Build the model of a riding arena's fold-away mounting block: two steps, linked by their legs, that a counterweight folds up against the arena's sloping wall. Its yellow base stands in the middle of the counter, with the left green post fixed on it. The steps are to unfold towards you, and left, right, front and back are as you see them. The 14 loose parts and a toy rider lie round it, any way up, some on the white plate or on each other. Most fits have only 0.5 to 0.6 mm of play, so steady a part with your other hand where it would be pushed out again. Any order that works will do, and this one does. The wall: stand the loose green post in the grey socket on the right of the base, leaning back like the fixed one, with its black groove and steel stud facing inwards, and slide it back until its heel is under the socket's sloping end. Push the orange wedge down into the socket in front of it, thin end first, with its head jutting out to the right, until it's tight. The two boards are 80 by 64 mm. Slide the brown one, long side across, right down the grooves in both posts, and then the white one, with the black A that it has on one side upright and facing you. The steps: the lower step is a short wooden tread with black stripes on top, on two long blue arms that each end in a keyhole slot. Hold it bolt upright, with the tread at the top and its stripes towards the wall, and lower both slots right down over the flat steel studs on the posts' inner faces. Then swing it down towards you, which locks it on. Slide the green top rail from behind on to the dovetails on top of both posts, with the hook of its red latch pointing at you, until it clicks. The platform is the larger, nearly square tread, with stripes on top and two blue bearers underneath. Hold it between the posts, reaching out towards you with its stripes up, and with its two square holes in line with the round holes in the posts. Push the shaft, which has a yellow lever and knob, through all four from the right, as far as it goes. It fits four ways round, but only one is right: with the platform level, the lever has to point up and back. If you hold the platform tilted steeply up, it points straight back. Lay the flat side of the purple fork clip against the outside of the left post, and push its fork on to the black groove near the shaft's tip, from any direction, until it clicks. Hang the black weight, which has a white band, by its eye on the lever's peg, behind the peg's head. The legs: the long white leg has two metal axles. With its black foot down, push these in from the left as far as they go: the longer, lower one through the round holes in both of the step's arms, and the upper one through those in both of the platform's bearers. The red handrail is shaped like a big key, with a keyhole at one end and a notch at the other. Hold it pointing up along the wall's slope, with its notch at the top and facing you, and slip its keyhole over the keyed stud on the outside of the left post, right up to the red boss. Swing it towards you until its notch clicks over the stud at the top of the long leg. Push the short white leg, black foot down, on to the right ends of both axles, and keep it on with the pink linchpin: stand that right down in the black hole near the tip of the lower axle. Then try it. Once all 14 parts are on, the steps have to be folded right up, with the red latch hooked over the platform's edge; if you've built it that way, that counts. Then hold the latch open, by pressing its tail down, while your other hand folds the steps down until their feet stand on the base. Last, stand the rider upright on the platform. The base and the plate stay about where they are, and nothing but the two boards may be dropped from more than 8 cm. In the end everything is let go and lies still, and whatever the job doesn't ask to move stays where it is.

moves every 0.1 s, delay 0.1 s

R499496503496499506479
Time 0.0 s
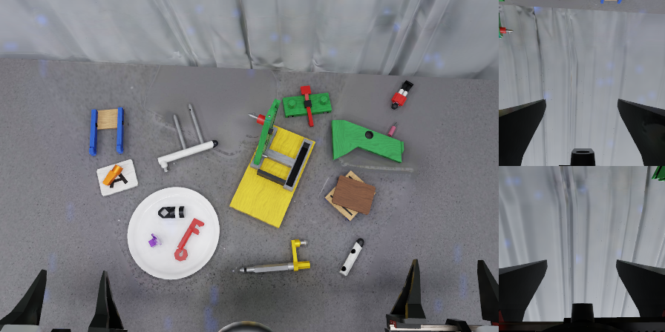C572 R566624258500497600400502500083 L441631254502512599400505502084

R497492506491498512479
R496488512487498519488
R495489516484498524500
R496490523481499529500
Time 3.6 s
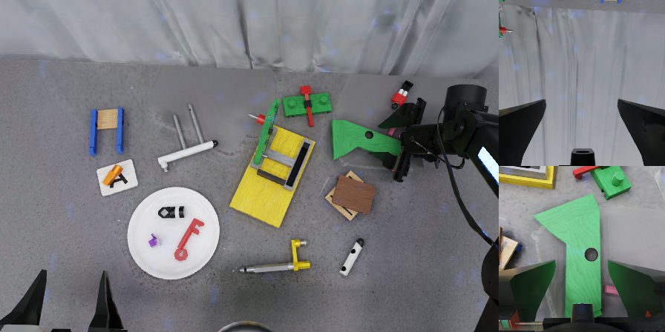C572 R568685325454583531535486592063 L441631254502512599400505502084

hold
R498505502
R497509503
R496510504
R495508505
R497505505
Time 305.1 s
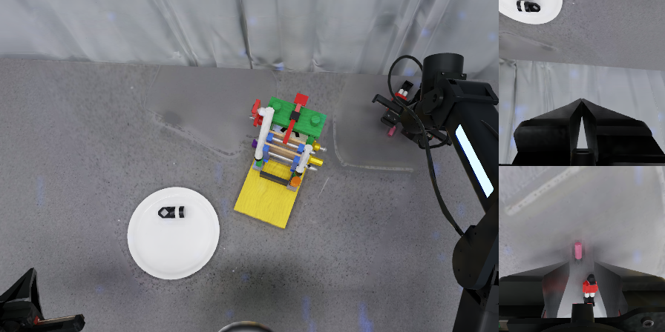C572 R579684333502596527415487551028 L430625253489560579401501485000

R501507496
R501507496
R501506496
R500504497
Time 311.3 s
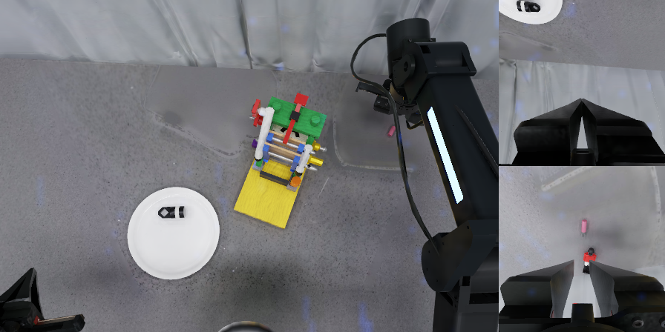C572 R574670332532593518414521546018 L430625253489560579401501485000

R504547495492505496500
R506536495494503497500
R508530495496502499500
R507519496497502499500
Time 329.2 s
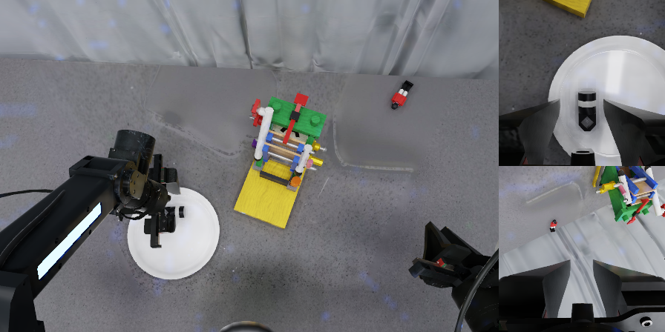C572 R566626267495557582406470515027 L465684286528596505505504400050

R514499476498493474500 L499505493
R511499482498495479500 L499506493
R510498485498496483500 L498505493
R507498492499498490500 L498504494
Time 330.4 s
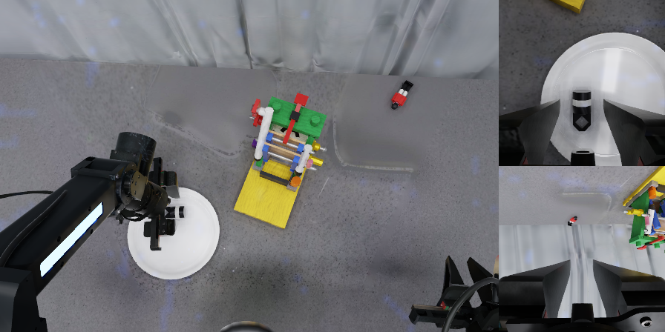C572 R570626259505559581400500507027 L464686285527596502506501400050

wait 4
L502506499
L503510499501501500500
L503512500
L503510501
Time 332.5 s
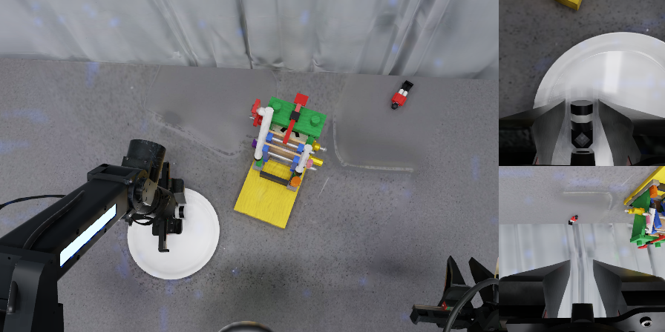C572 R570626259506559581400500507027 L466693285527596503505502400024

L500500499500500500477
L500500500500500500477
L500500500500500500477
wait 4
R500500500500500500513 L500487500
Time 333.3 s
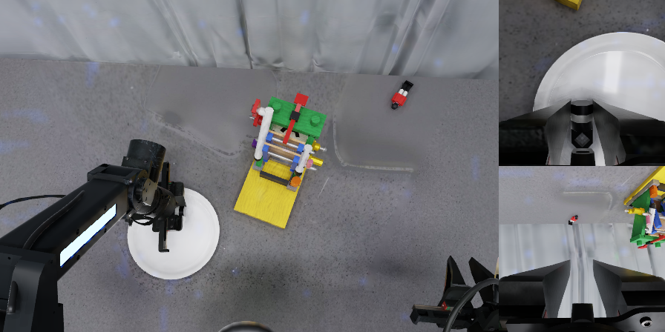C572 R570626259506559581400500507029 L466692285527596503505502400024

R500500500500500500513 L500474500500501499490
R500500500500500500507 L505470502504509497490
L510474507509517495490
L514482509514526493490
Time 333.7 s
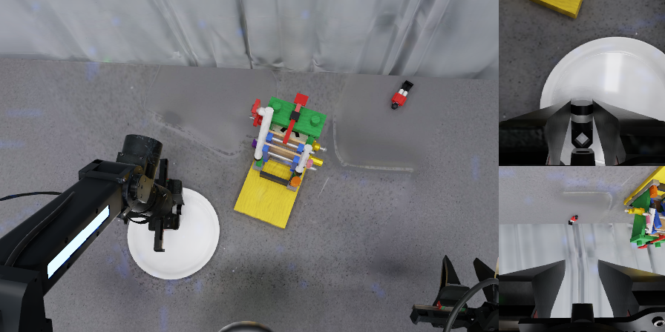C572 R570626259506559581400500507039 L467685285528596504496506400024

L517485511518532491490
L519485514522536491490
L520484514524537492490
L520483514525537493490
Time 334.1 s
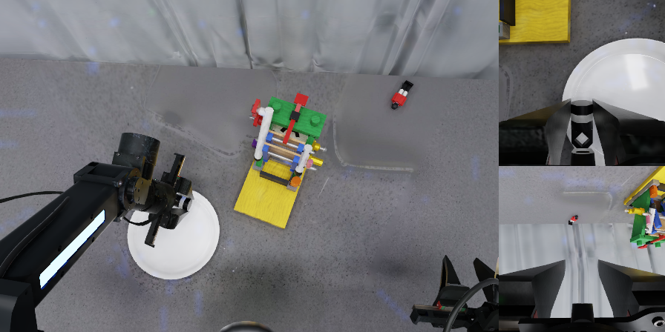C572 R570626259506559581400500507039 L473681289541591512455531416024

L520482514526536493490
L519481514527536494490
L519480513529535494490
L519479513530535495490
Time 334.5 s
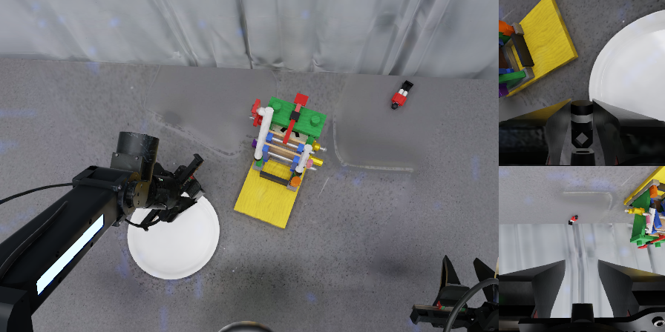C572 R570626259506559581400500507039 L478677292552584518429554454024

L519478513531535495490
R491499509500493498500 L519476512532534496490
R483497517500486497500 L519475511533533496490
R473496526501477496500 L519474510534532497490
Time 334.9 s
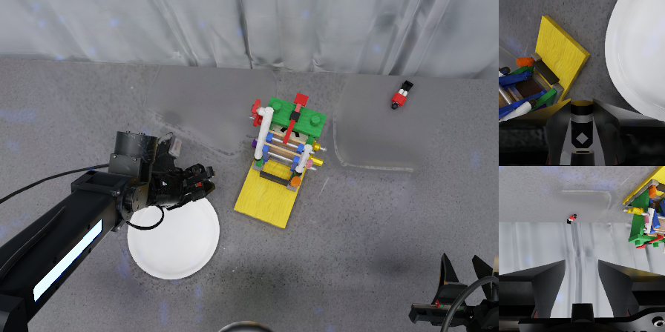C572 R568625261502558581400502500039 L482673294560577522422562497024

R466496530503472495500 L518473510534532497490
R458496533505466494500 L518472509535532497490
R454496535507463493500 L518472508536531497490
R451497534509461493500 L518471507537530497490
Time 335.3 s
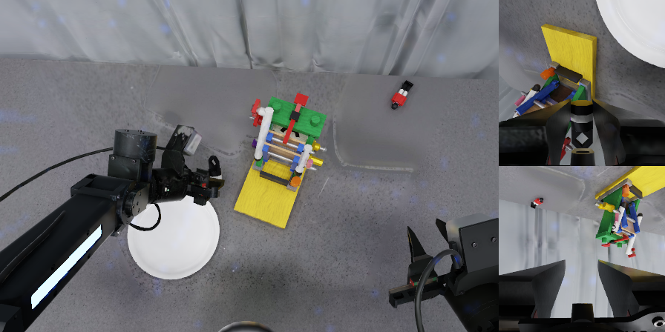C572 R552624274470555578410512457039 L488667297570567526432550553024

R450499531511461493500 L517470506538529498490
R449500527513461494500 L517469504538529498490
R449502523515461495500 L517468502539528498490
R450505519517462496500 L517469500539527498490
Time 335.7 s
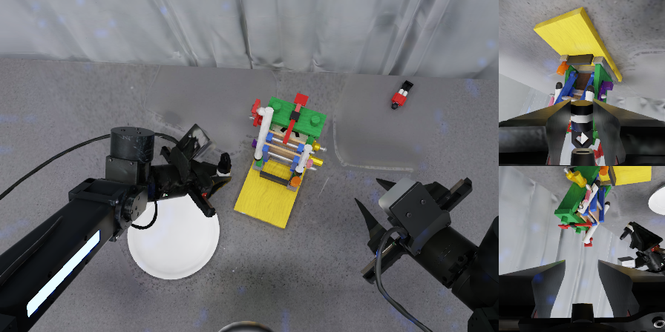C572 R536625283443548567436525427039 L491661298576559528450524583024

R450507515518463497500 L516469500540527498490
R452509510519464499500 L515468499540526498490
R454510506520464500500 L514468497540525498490
R459512501519468502500 L513470496537522498490
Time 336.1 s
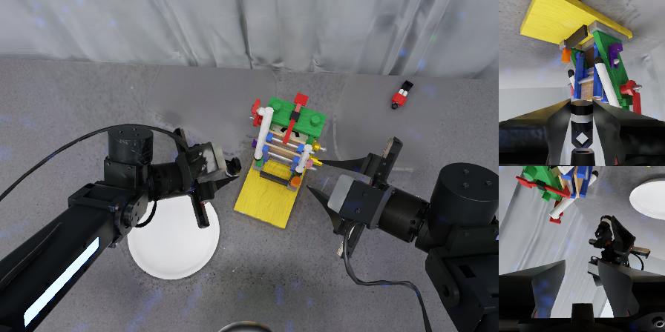C572 R519628288419537545473545415039 L495654298583548528477483596024

R463513498518471503500 L512471495535520498490
R470512496515477503500 L511474495530517498490
R473511496512481503500 L510476494527515498490
R477509497507488502500 L508480495521512498490
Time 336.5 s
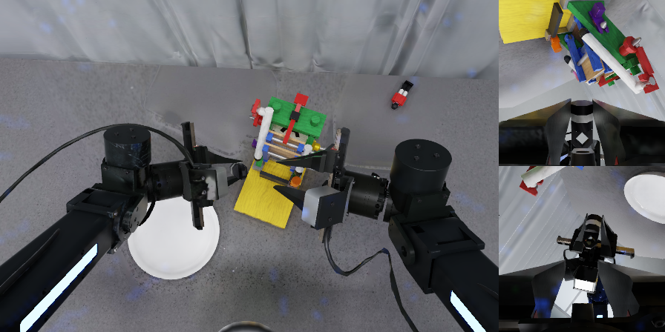C572 R508633288407526526496562421039 L498648296587541528495450587024

R479508499502493501500 L506482495517511497490
R487506498499497501500 L505484496511508497490
R494506498 L505486497507505497490
R498506498497500500500 L504488498504504497490
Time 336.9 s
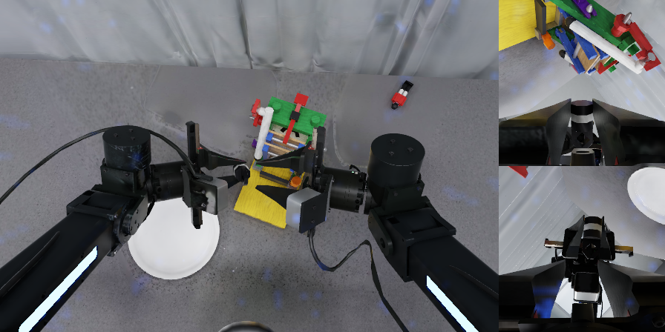C572 R502633289405524522499566425039 L499646296588538527502440580024

R499507497496499500500 L503489498503503497490
R499507497496499500500 L503490498503503497490
R499507496496499500500 L503490498502503497490
R499505497497499500500 L502491498502503497490
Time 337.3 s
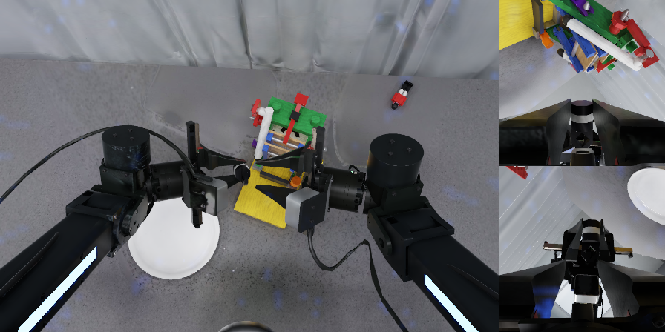C572 R502634288406525522499565424039 L500645295589536526502439579024

R499503497 L502494499
R499502498 L501496500
L500498501
hold
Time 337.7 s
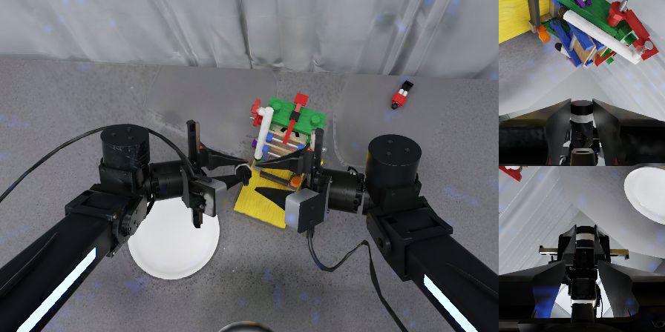C572 R502635288405525521500564423039 L500644295590535525502438578024

hold
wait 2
R494502501
R490504502
R489504504
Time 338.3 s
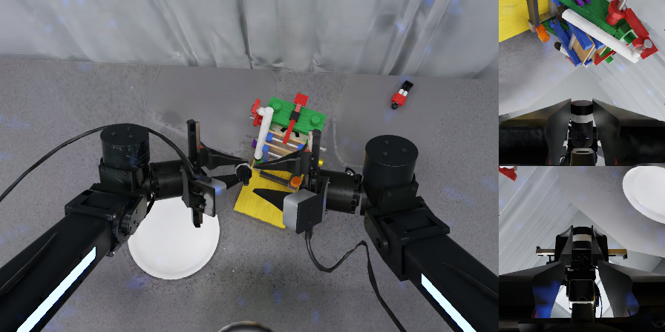C572 R500636287405525519501562422039 L500644295590535525502438578024

R492502506
R494501505
R494500505
R494501506
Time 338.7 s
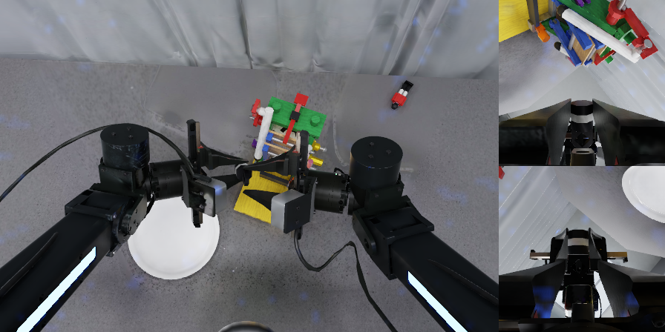C572 R497637288405525519501562422039 L500644295590535525502438578024

R494501506
R495500506
R497499505
R499499504
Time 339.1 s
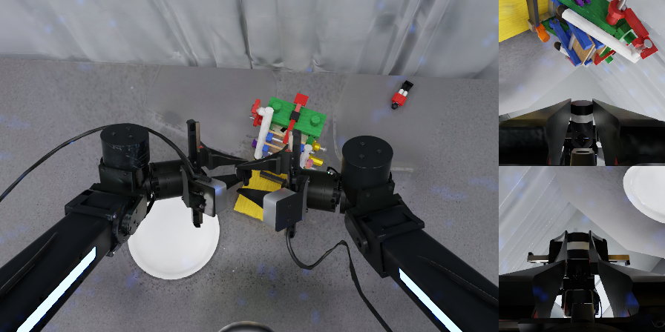C572 R495637288405525519501563422039 L500644295590535525502438578024

R501499503
R501499503
R501500503
R501500503
R501499503
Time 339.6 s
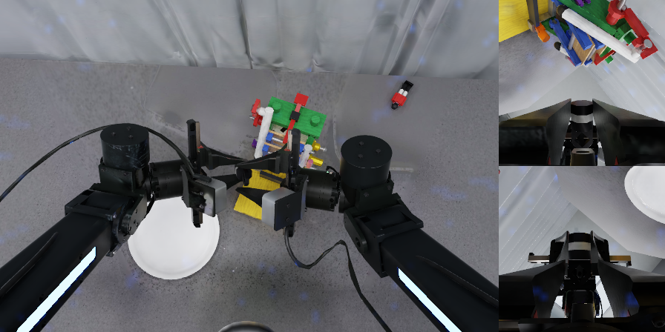C572 R495637289405525520500563422039 L500644295590535525502438578024

hold
hold
R500500501500501500461
R500500501500501500461
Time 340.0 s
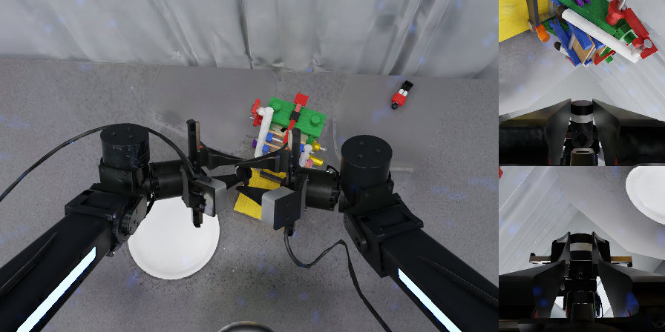C572 R495637289405525521500563423025 L500644295590535525502438578024

R500500500500500500475
R500500500500500500477
R500500500500500500477
R500500500500500500477
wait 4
L500500500500500500515
L500500500500500500515
L500500500500500500513
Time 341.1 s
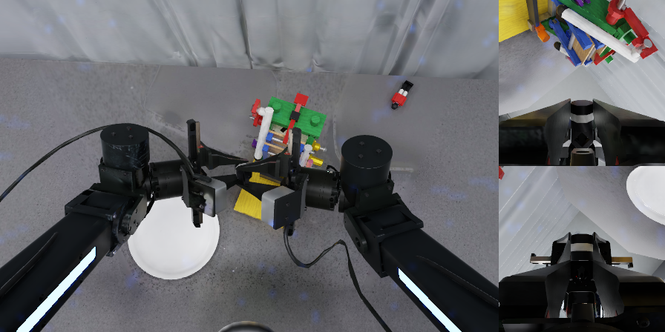C572 R495637289406525521499563422024 L500643295591534525503437577036

L500502500
L499502500
L499502500
L500502500
L500502500
hold
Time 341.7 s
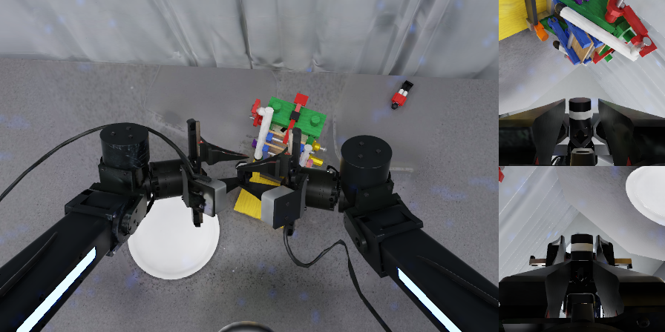C572 R495638289406525521499563422024 L500643295591534525502437578038

L492498497
L485496496
L483494495
L487495495
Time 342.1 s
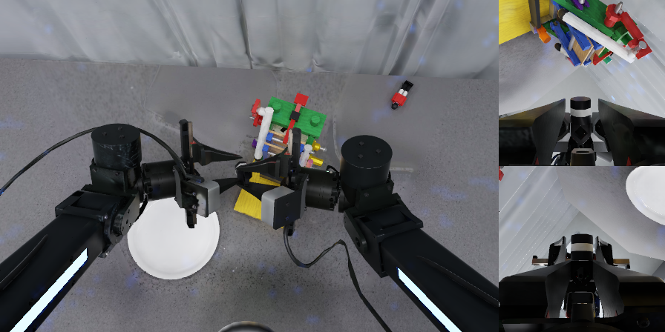C572 R495637289406525521500563422024 L496642295590535526502438578038

L491496494
L492496495
L493496496
L493496496
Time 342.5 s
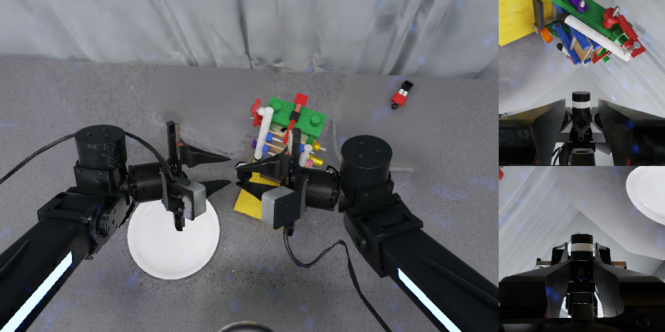C572 R495637289405525521500563422024 L492641294590535526502438578038

L493496496
L493495496
L496497497
L499498497
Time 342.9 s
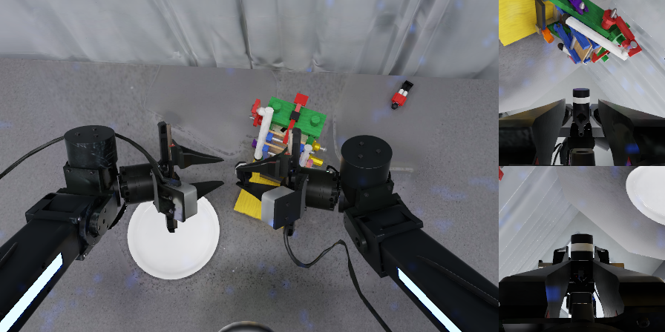C572 R495637289405525521500563422024 L490640293590535526502438578038

L500498498
L500498498
L501498498
L501497499
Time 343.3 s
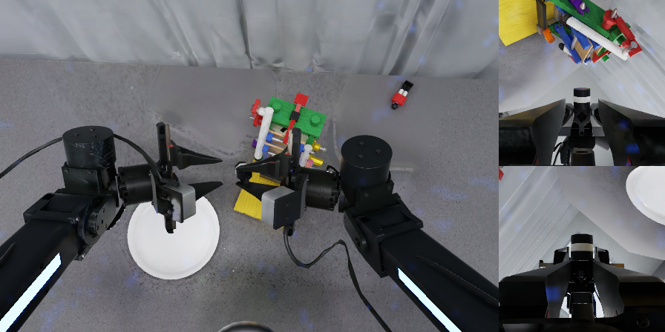C572 R495637289405525521500563422024 L490640293590535526502438578038

L500498499
hold
hold
hold
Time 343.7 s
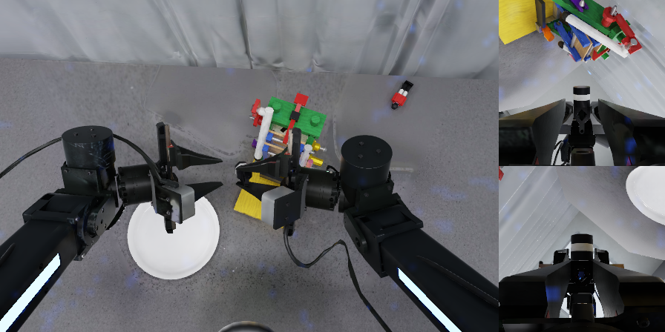C572 R495637289405525521499563423024 L490640292590535525502438578038

hold
R501491491501500500490 L493495499495494502500
R503481483503499501490 L486490499491488503500
R512477476500501500490 L477486498487480504500
R520481472495503499490 L472486496483476504500
R537501482483509497490 L466485493481471503500
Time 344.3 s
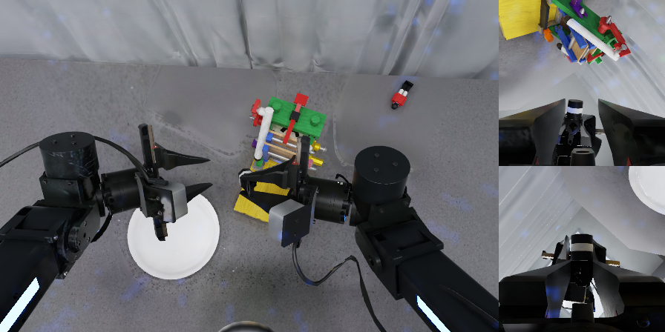C572 R499628281406524522498565424024 L483634290583541537489447584038

R548519493474513495490 L462486490480467502500
R553537508468516495490 L458488485480464500500
R550543515467515497490 L457489483481462499500
R547544523470514499490 L456491479483462497500
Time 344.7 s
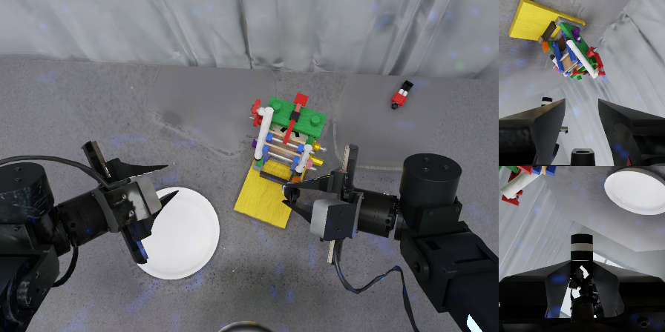C572 R520640286413540529484533407024 L467627283559554560448468580038

R544543525472513501490 L455493477485461495500
R539543527477511502490 L454496474487461493500
R535544528480509503490 L454496472489460493500
R529545529485507503490 L456498470492460492500
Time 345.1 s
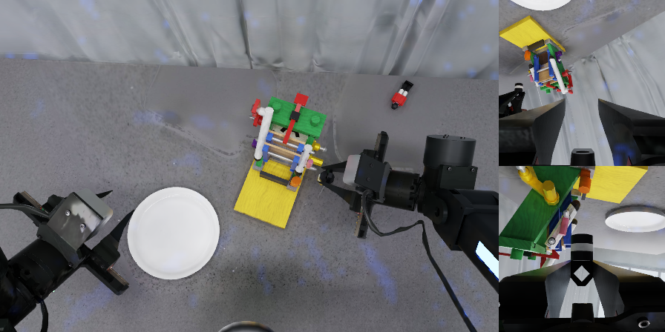C572 R533655297417548530471509405024 L453625274535560572418482555038

R525545530489506503490 L456499469494461491500
R518542529493504503490 L460501470496464491500
R513539527497502502490 L463501472498467492500
R505533523 L469502476500471493500
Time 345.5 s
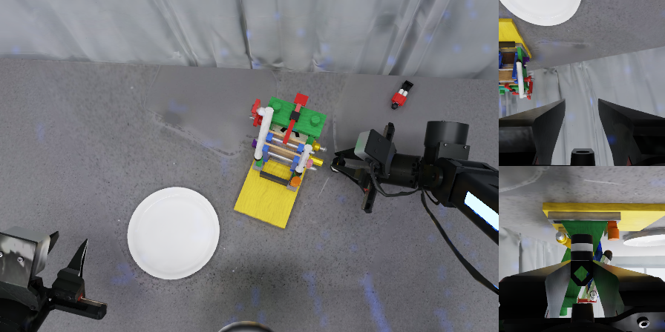C572 R541672310419550531465500406024 L439625261508561579401494515038

R501528520501500502490 L473501479501474495500
R493518513 L478500483502480496500
R485511508 L482500486502484497500
R487504504 L489499493501490498500
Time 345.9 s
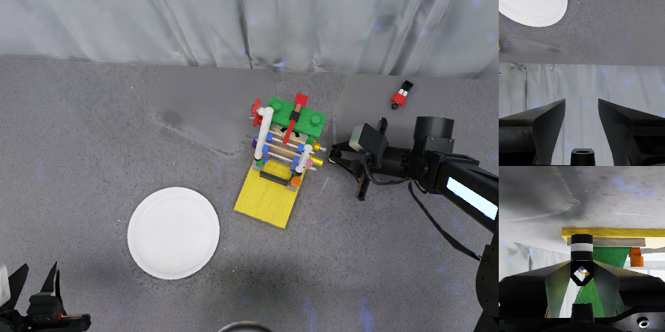C572 R540680316418548532465501407024 L432625254492561579400500490038

R494503501 L493498498501495500500
R501503499 L496497501502497501500
R501503498 L497496501502498501500
R501503498 L496496502
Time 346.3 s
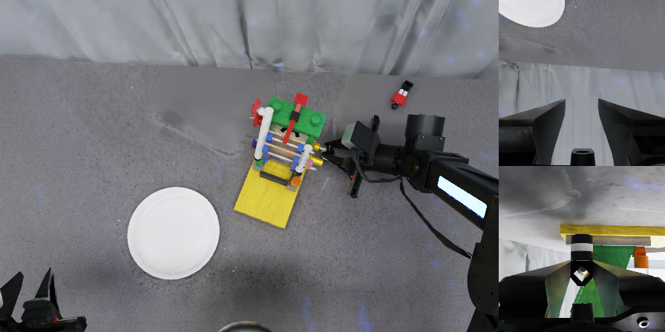C572 R538680316418548532465502406024 L431626253490561578401501487038

R500503498 L496496502
R500502498 L497496502
L498497501
L499498501
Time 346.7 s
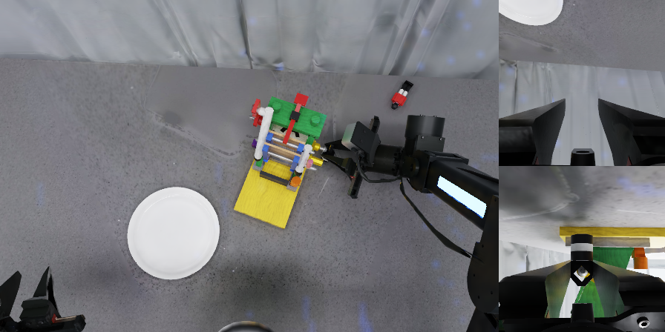C572 R538680316418548531465500406024 L430625253489560579401501485038

hold
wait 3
R498500500
R497500501501500499490
R495500502
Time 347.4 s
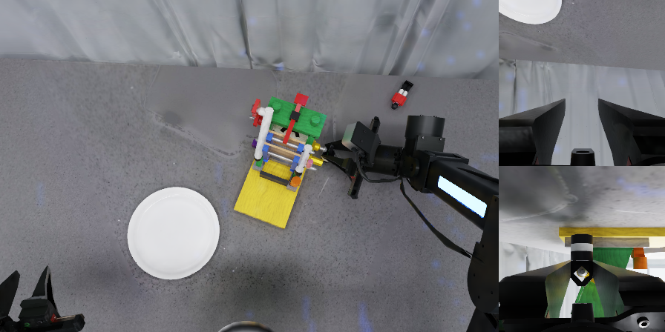C572 R538680316418548531464500407024 L430625254488560579401500485038

R493500502
R493500503
R494501504
R493501504
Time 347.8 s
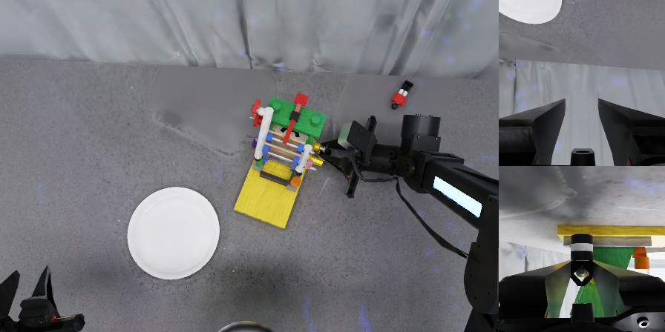C572 R536680317418548531464500407024 L430625254488560579401500485038

R491500504
R494500503
R497500502
hold
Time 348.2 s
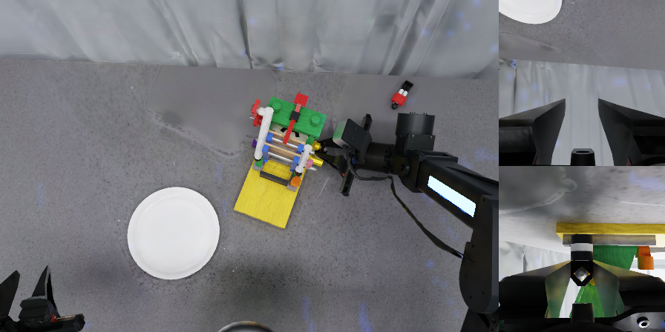C572 R534680317418548531465500406024 L430625254488560579401500485038

hold
hold
hold
hold
hold
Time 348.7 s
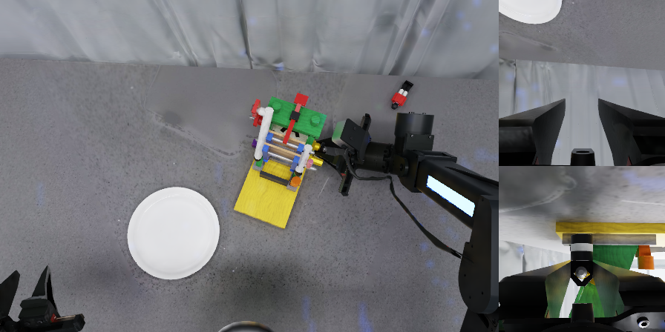C572 R534680318418548531465501406024 L430625254488560579401500485038

hold
hold
R500502500
R500505500
R500504500
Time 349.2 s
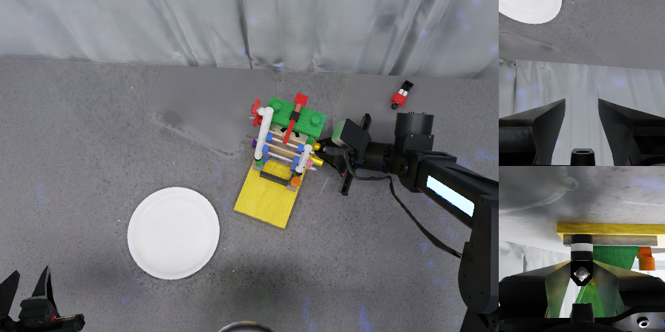C572 R534681318418549532465501407024 L430625254488560579401500485038

R500502500
hold
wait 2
R500500499499500501519
R500500499499500501519
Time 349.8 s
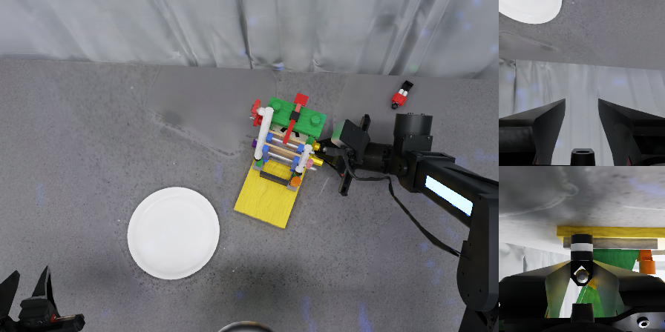C572 R534681318419549532464501407026 L430625254488560579401500485038

R500500499500500500515
hold
hold
hold
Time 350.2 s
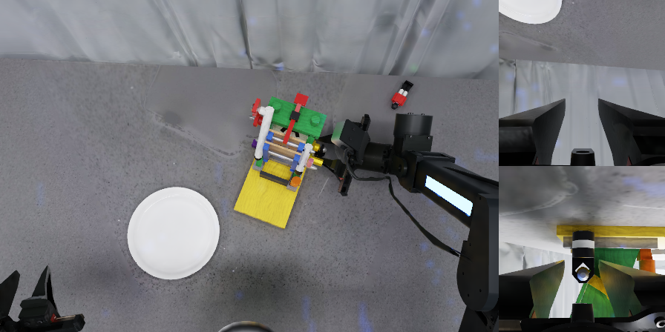C572 R534681318418548532465501407041 L430625254488560579401500485038

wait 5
R506497498
R510495496
R512493496
R509495496
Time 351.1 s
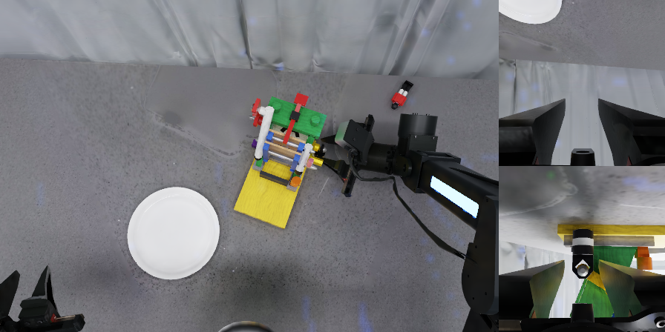C572 R537680317419549532464501407041 L430625254488560579401500485038

R506495496
R505495496
R506495496
R506495496
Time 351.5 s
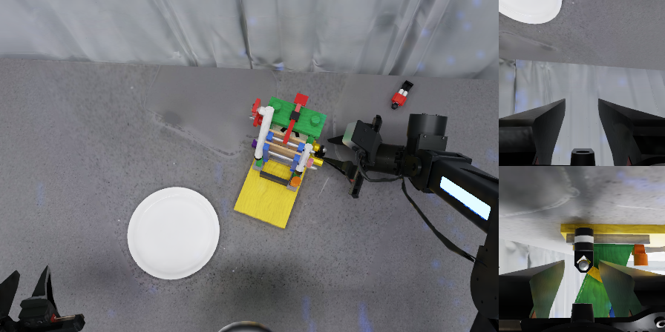C572 R539678316419550532464501407041 L430625254488560579401500485038

R505495496
R503496497
R500497498
hold
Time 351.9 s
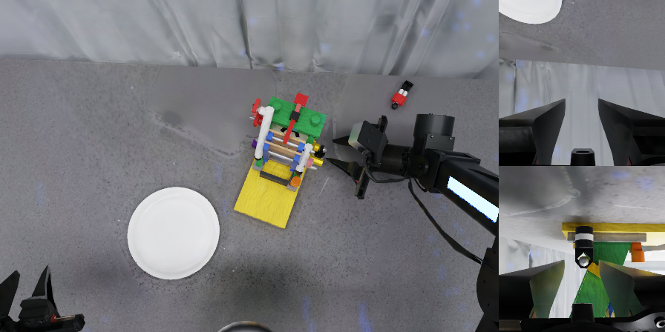C572 R541678315419550532464501407041 L430625254488560579401500485038

R499498499
hold
hold
hold
hold
